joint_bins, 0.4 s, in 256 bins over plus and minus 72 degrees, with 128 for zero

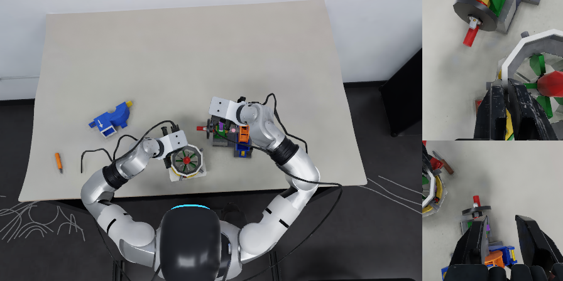R joints -93 -60 59 4 44 50 53, 362 -63 250, 41 52 -75, 91 -25 32, 26. L joints -59 57 -39 -24 -41 69 -38, 303 60 131, 33 -51 -79, -93 -31 -18, 5. Camera -10 -36 1051, 34 0 -94, -1 -100 -1

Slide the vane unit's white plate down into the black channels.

122 137 132 135 122 124 131 81 104 128 96 113 155 124 128 0
